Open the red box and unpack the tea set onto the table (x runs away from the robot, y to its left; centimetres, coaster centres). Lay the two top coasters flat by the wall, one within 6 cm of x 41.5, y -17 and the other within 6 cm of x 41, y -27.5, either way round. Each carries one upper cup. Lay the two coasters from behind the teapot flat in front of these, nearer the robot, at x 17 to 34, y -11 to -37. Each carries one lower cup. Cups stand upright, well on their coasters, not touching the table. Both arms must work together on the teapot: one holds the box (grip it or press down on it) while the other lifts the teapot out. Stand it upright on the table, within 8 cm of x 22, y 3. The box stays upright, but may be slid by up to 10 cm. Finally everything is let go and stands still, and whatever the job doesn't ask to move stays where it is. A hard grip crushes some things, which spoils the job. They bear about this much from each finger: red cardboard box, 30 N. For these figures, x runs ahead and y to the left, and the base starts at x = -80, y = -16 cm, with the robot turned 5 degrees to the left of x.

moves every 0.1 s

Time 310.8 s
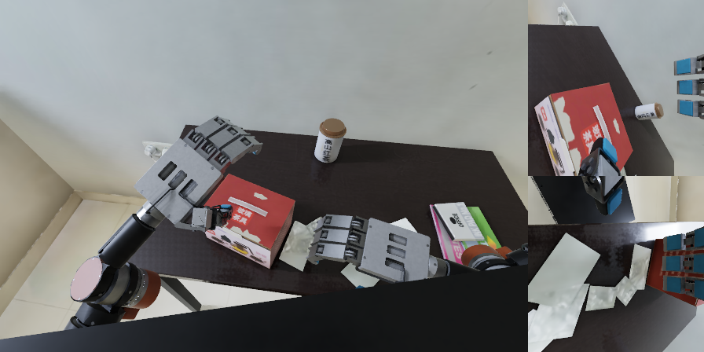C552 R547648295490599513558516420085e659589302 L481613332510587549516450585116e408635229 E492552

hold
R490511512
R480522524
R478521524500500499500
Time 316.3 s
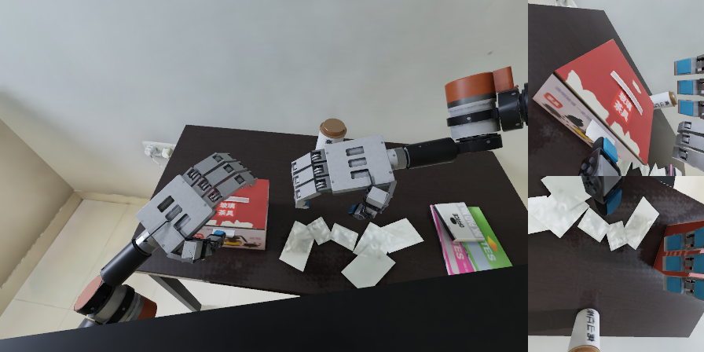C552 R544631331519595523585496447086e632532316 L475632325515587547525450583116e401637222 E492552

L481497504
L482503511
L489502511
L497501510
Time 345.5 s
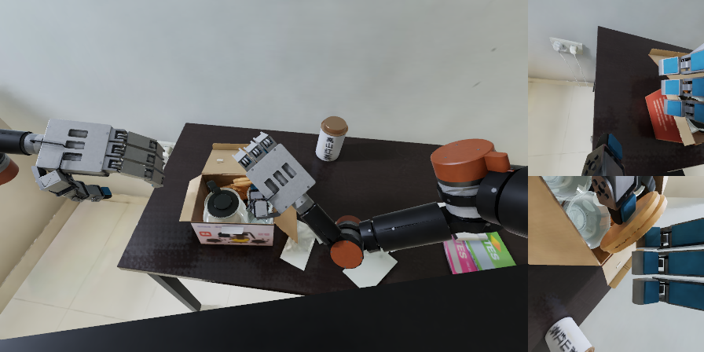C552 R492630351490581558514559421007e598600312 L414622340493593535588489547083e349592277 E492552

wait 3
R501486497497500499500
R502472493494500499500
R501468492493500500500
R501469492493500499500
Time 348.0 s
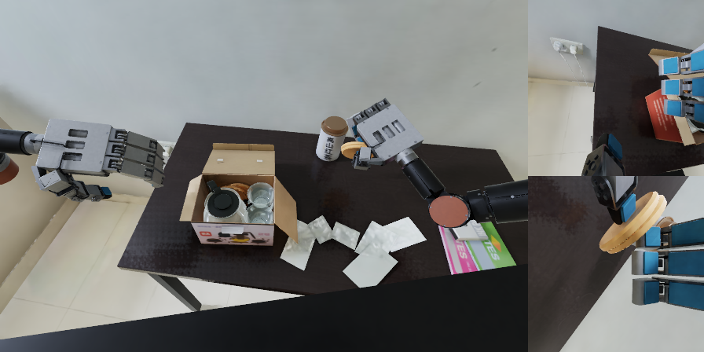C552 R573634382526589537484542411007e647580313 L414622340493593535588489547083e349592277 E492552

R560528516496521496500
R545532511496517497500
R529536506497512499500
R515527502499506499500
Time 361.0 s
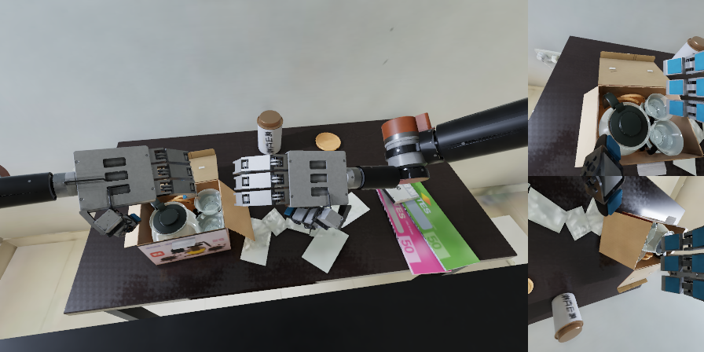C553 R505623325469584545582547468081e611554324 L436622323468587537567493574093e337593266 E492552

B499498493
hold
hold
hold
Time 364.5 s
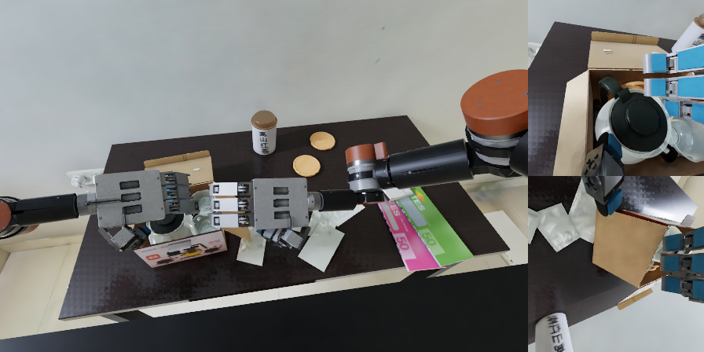C552 R489637324469583546582548468082e599570322 L435635324470587538570493571054e339599261 E492552

R499503499 L498492498 B499499506
R500503499 L498487498 B499499506
R501503500 L499483499 B499499507
R501503500 L499480500 B499499508
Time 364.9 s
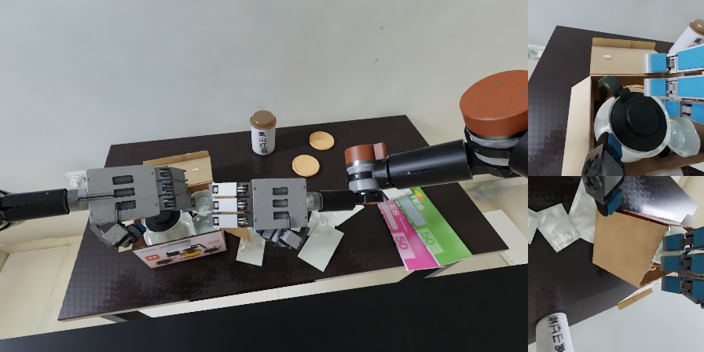C552 R489637324469583546582548468082e599571322 L435629323470588538570493571053e337595263 E492552

R501503500 L499475501 B499499508
R501503500 L500471501 B499499509
R501503500e505506500 L500469501e494472511 B499499509
R501503500e506506500 L500467501e494471511 B499499509
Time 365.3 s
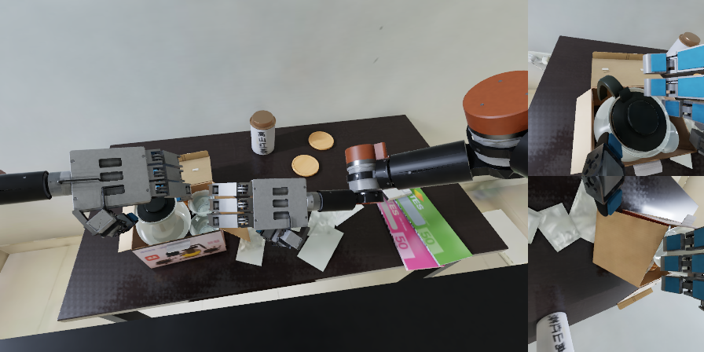C552 R489637324469583546582548468082e600571322 L435616323470588538570493571053e335586267 E492552

R500502500 L499467501 B499499509
R500502499 L499466502 B499499510
R501502500 L500466501 B499499511
R501502500 L500466501 B499499511
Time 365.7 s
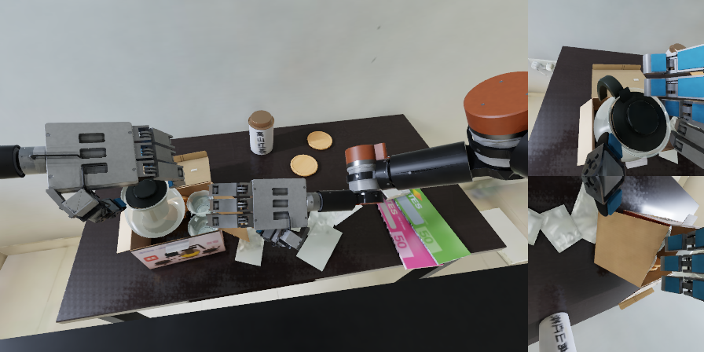C552 R489637324469583546582548468083e600572322 L435602323470588538570494571053e334576270 E492552

R501502500 L500481501 B499499512
L500495501e502503502 B499499512
Le502506501 B499499509
B499499507
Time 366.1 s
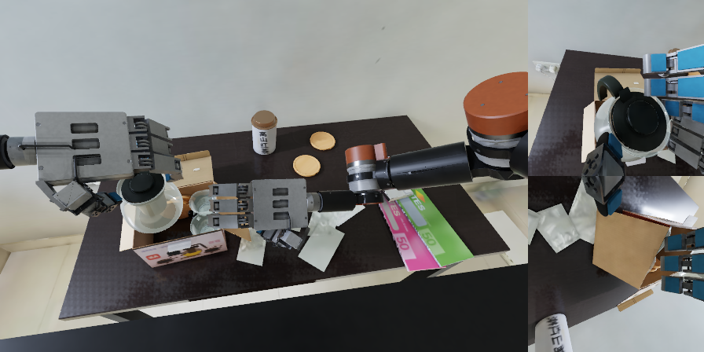C552 R489638324469584545582547468083e600572322 L435598323470587538570493571053e335575272 E492552

hold
hold
hold
hold
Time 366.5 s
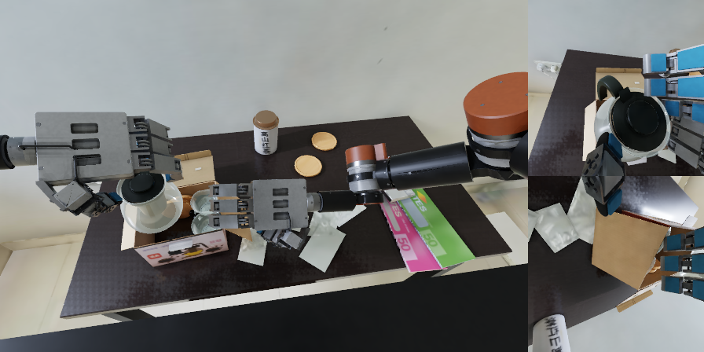C552 R489638324469584545582547468082e600572322 L435598323470587538570493571053e335575272 E492552

hold
R501497500 L504492509
R503493500 L508484518501501500500
R505483501 L515488529
R507475502 L520495537e537517526
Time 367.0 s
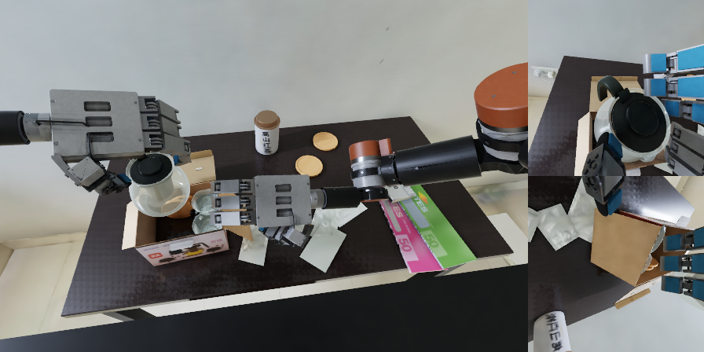C553 R490638323469584545583547469082e601572323 L438598331470587539570493571053e340578276 E492552

R516492512497511500500 L523500538500500499500e542521524
R525510520493522500500 L525503538
R533519521486529500516 L525505535500498498500
R538524524483534501516 L526506535500497498500
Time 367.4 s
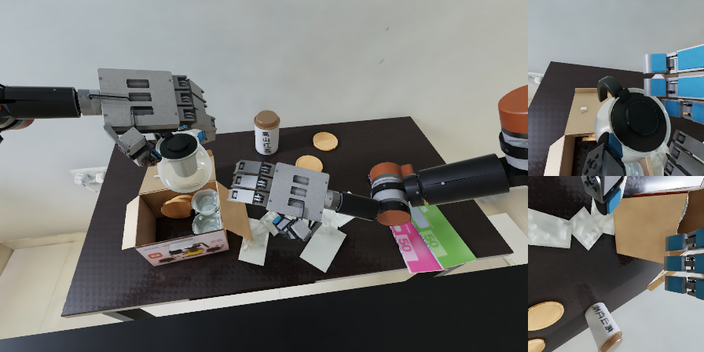C553 R502640333486589542564541435092e618583320 L449600350470587539569491572053e360584286 E492552

R540524521480533501524 L527508534499496499500e545511513
R540523517477532501519 L529508532499495498500e547511511
R539521515477532501524e521541472 L532510529499494498500
R539520512476531501518 L533512527499492499500
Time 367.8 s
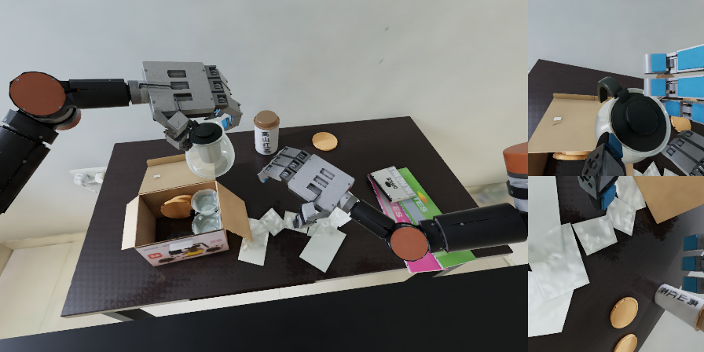C552 R521646342500599514520514403125e630599309 L463601365469588536562490578053e379583292 E492552

R539519510477531501516 L534514525500490498500
R539517509478531500511 L535518521499489498500e542507499
R532516505482526500505 L532525515499489499500e539511495
R526516503486522499500 L530530511499488498500
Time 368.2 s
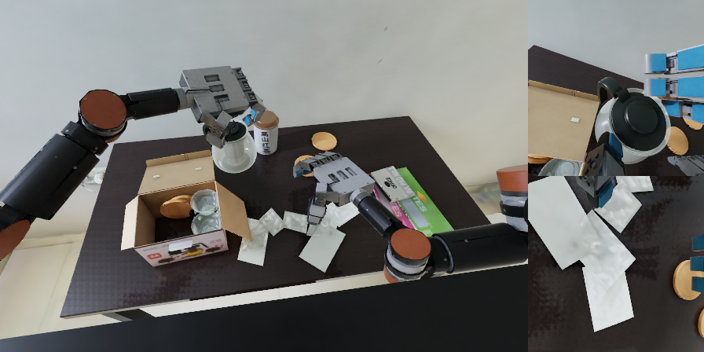C552 R536653345500599487480487403137e629606303 L475608374465589530549490587053e394585291 E492552

R514509502492511499500e493500502 L522538506499491499500
Re499495505 L516542502499494500500
L510539500499496500500
L505533499
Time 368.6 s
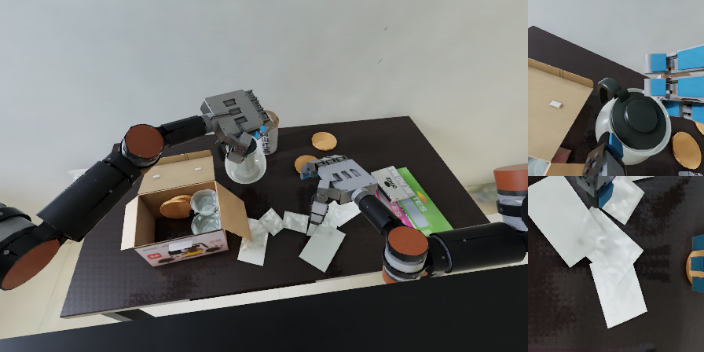C552 R539655345499598480471480406138e627606303 L483626376462589526539489592053e405592286 E492552

L502529499
L502525498
L501517498
L501511499
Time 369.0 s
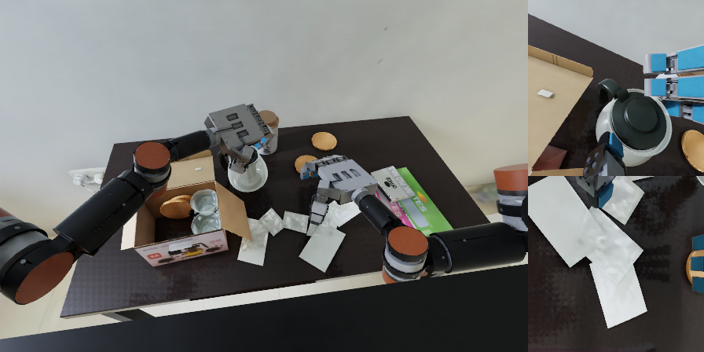C552 R539655345499598480471480406138e627606303 L483635376463589526539490592053e409596283 E492552

L500505500500500499524
L501501499499500499524
L500500500500500500527
L500500500500500500523
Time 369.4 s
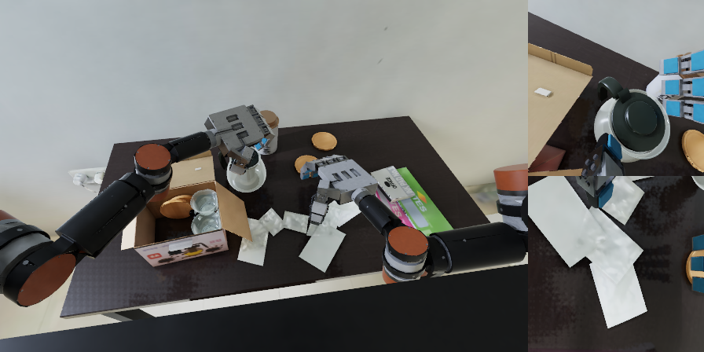C552 R539655346499598480471480406138e627606303 L483636376463589525538490592087e410597282 E492552

L500500500500500500510e496497503
L500500500e496497502
hold
hold
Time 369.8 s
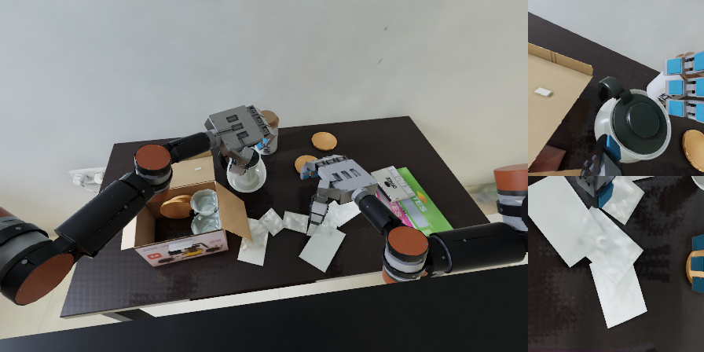C552 R539655346499598480471480406138e627606303 L483636376463589526539490592092e409596283 E492552

hold
hold
hold
hold
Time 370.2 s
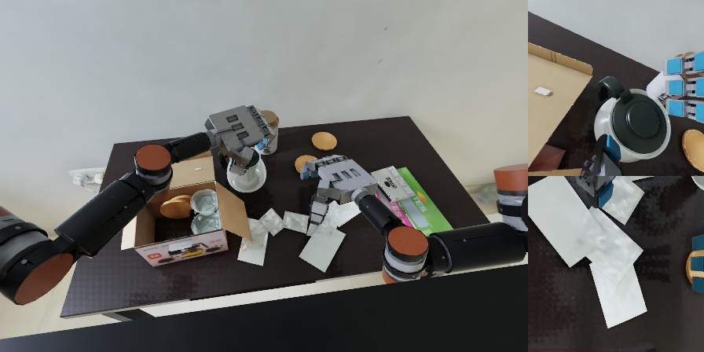C552 R539655346499598480471480406138e627607303 L483636376463589525538490592092e408596283 E492552

hold
R503510499501501501500 L500488500
R505519499501502501500 L500477500
R503517502 L498474502
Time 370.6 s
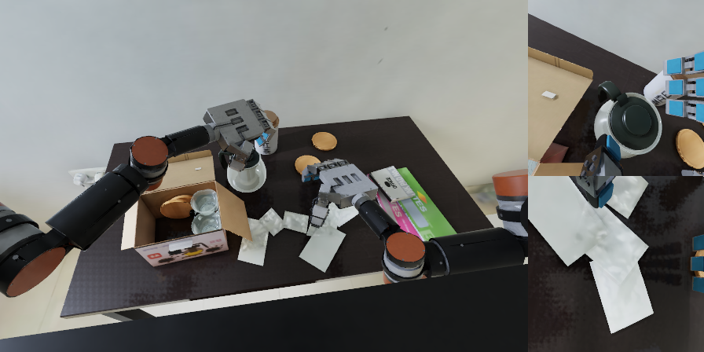C552 R541660346498598481470481407138e628608302 L483630375464590525538490592092e405593285 E492552

R499512506 L499474501
R496506513 L493481489495508496505
R495501518 L487489477488517492505
R500500500 L500500500500500500500 B500500500
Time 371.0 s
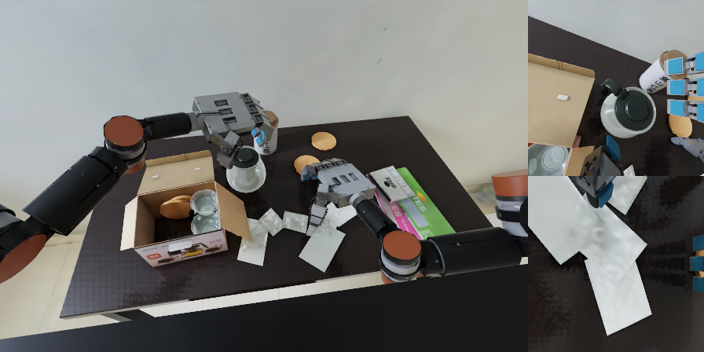C552 R540661347498598481470481406138e628608302 L481624371470593521547495588095e399590288 E492552

R500500500500500500500 L500500500500500500500 B500500500
R499500502 L498499487495508497500
L497499500
hold
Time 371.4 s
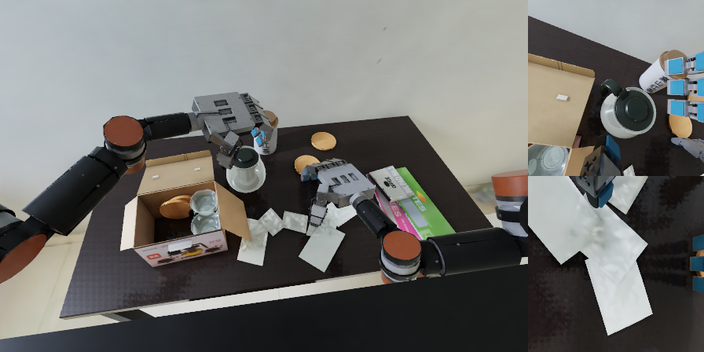C552 R540661347498598481470482406138e628608302 L481624370472594520550496586096e398591288 E492552

hold
hold
R499501503 L491499485494507497500
R497502507499500501500 L481498471489513493500
R496501513 L472497465489516492516
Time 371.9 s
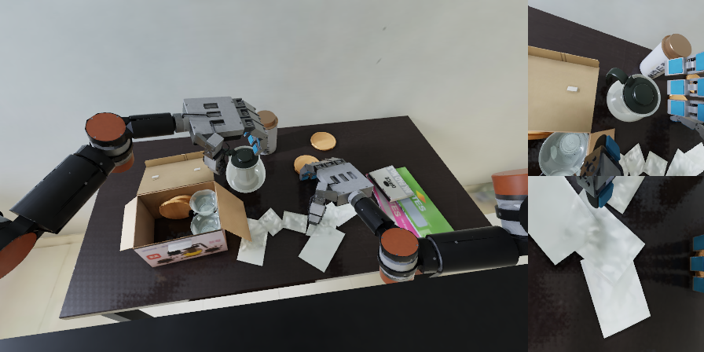C552 R539661350498598480470481407138e627608302 L475623361481597513562501578100e392592288 E492552

R495500519 L467498457489519491516
R494500521 L465497456491519492520
R494500520 L466496456493519493514
R500500500 L500500500500500500506
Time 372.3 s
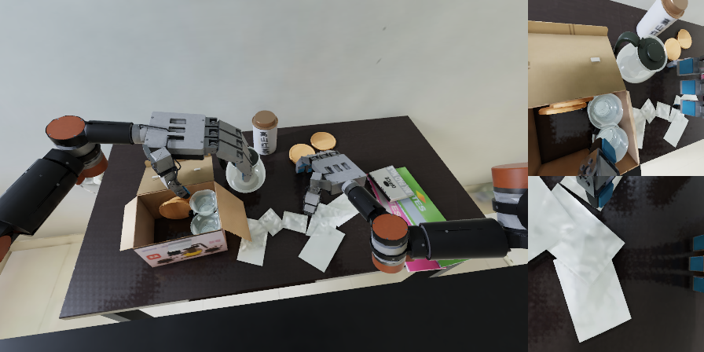C552 R537661356498598481470481406138e625607304 L463622345493600505579502561122e382594287 E492552

R500500500 L500500500500500500500 B500500500
R498504503 L491497482498508497500
R501500498 L496500498
R502501493
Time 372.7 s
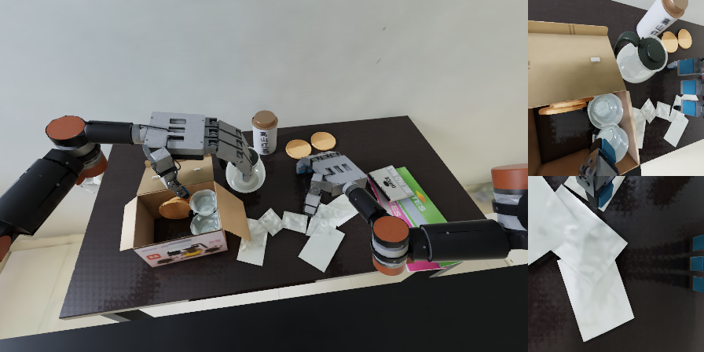C552 R538661355498598480470481407138e625607304 L462621343495600504581502558123e382594287 E492552

R502501495
hold
hold
hold
R498497506
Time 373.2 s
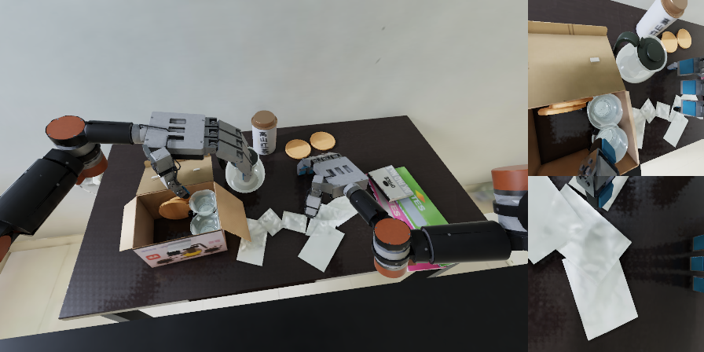C552 R538661355498598480470480407138e625607304 L462621343495600504581502558123e382594287 E492552

R495494511
R493495517
R492497520
R493499519
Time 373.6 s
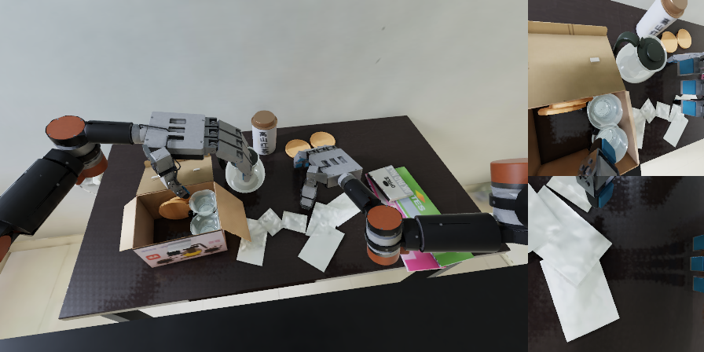C552 R535660362498598480470480407138e622605306 L462621343495600504581502558123e382594287 E492552

R494501517
R496501514
R497501512
R497501511
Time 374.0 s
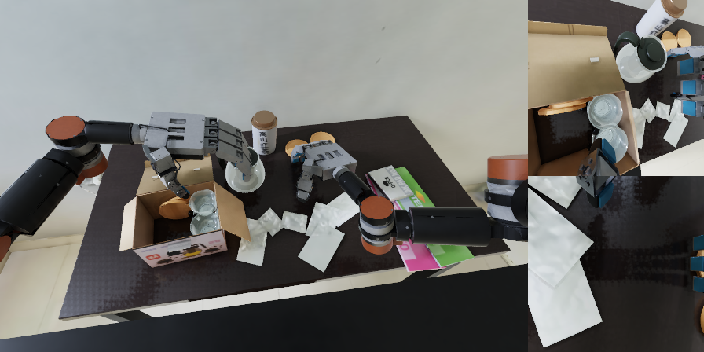C552 R533661368498598480470481407138e619604307 L462621343495600504581502558123e382594287 E492552

R497500510
R496500510
R496500511
R497499511
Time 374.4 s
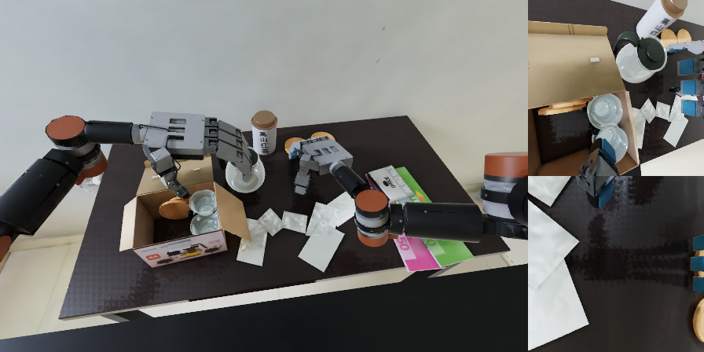C552 R532661373498598480470481407138e617603308 L462621343495600504581502558123e382594287 E492552

R497499511
R497500511
R497500510
R497499510
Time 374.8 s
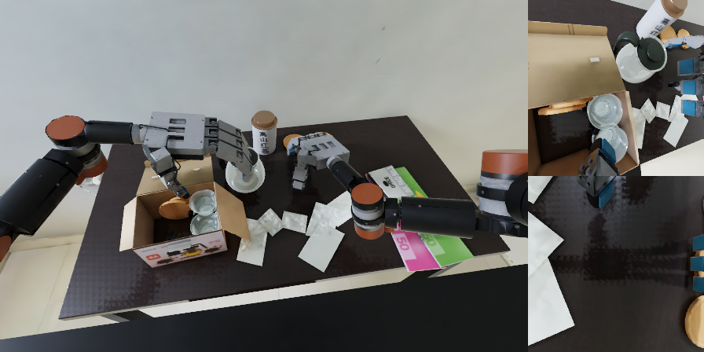C552 R531661377498598480470480407138e615602309 L462621343495600504581502558123e382594287 E492552

R497499511
R499492503
R501485496
R501484494
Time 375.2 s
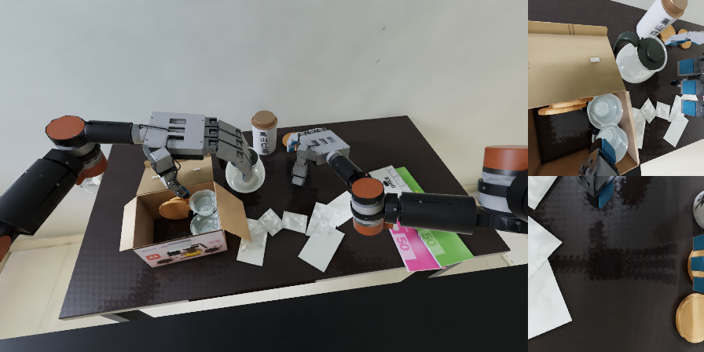C552 R530657378498598480470481407138e615601310 L462621343495600504581502558123e382594287 E492552

R502484494
R501491497e504502498
Re501505497
hold
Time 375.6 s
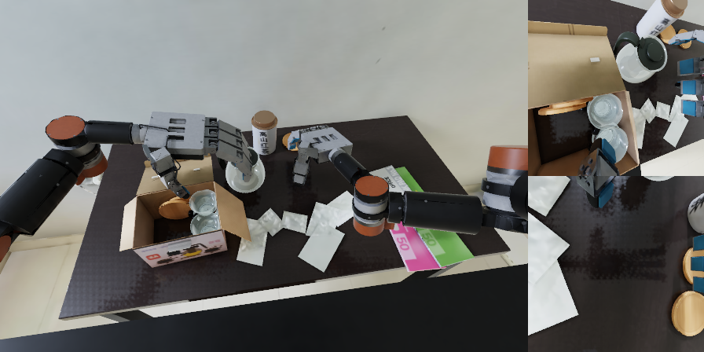C552 R531654376498598480470481407138e616601310 L462621343495600504581502558123e382594287 E492552

hold
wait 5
R489486487508493496500 L493499490499504499511
R479471475516487493500 L487498481498508498511
R470461466520484493495 L485498479498509498505
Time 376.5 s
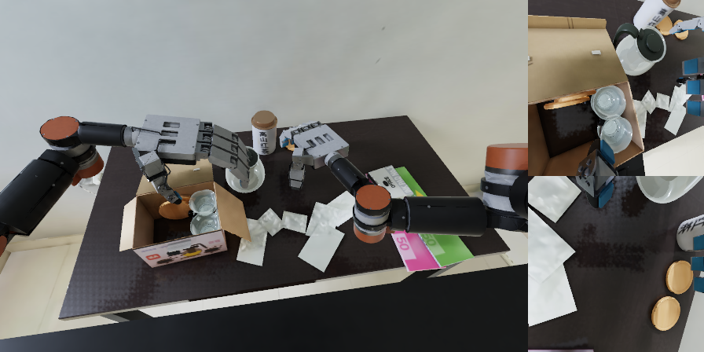C552 R524645369507600497482499402138e615600311 L458620337497600503586501551132e380594287 E492552

R464456461523482491495 L485497479498509498500
R463455460523483491495 L484498480498509499500
R463453461521485493500 L483499481498509499500
R466459466516487494500e475483509 L484499481498508498500
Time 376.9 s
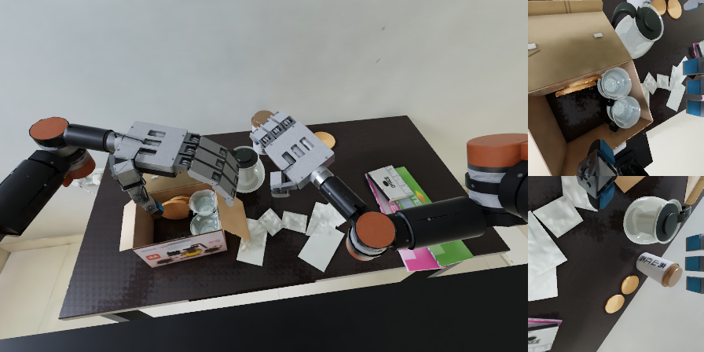C552 R509625353517593533508532406129e608597313 L451619328500600500592500538132e377594287 E492552

R470466471513490496500e476482508 L484500481498508498500
R484481484507495498500 L491501489499505500500
R496496496 L498500498
hold
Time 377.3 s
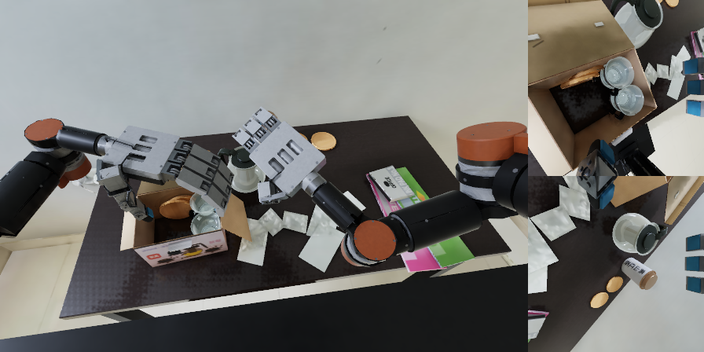C552 R503619347517589542515539409129e603593315 L448619324500600499595500533132e375594286 E492552

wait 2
B501501506
B503503511
B504504517
B505506519
B506507522
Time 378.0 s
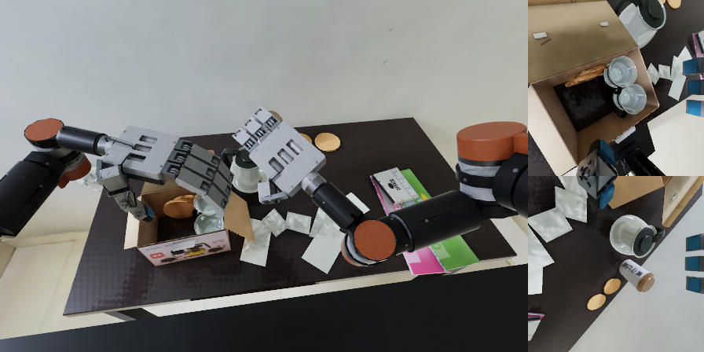C553 R502622347517589542516539409129e602596315 L447623323500600499594500533132e375598285 E492552

B506507523
B506507523
B506507523
B506507523
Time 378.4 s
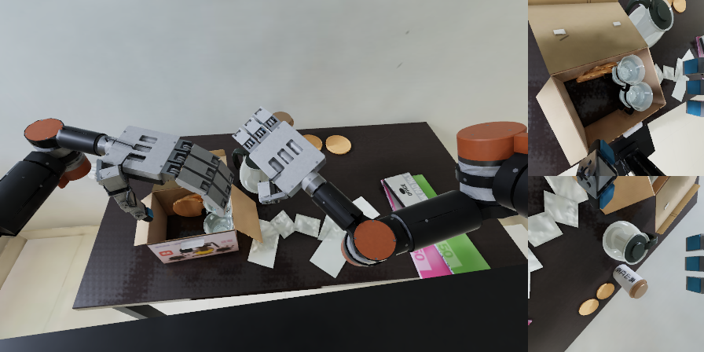C552 R504620349517589542516539410129e604594317 L449621326500600499594500533132e376595287 E492552

B506507523
B506507523
B506507523
B506507523
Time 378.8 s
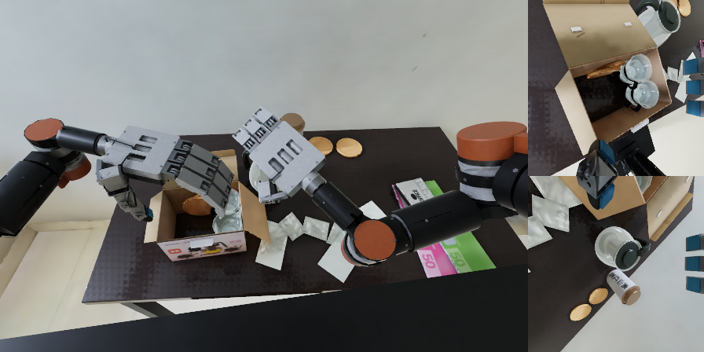C552 R501622349517589542516539409129e600596317 L445622325500600499594500533132e373597287 E492552

B506507524
B506507524
B506507524
B506506523
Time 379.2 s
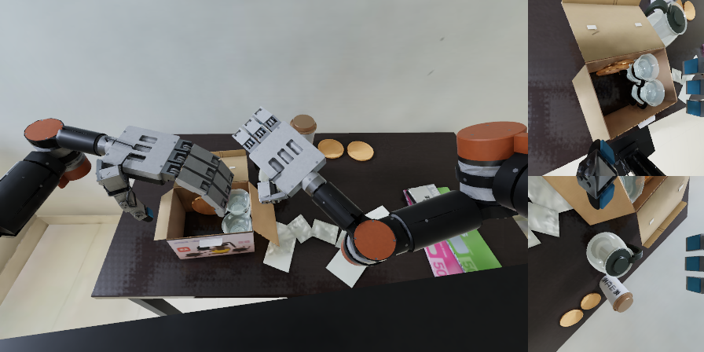C552 R503620349517589542516539409129e603594317 L448621325500600499594500533132e375596287 E492552

B506506523
B506506523
B506507523
B507507523
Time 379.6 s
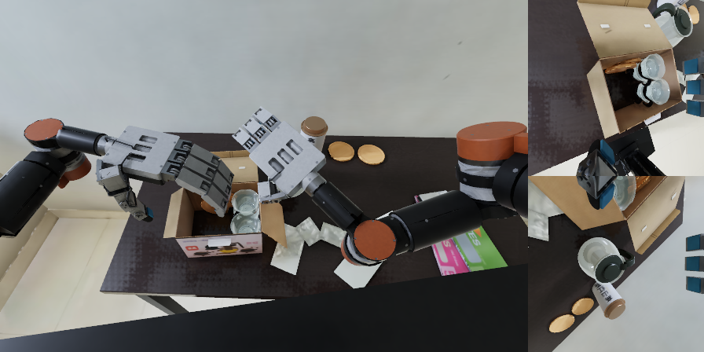C552 R500620348517589542516539409129e600594316 L445621324500600499594500533132e373595286 E492552

B507507524
B507507524
B506507523
B506507523
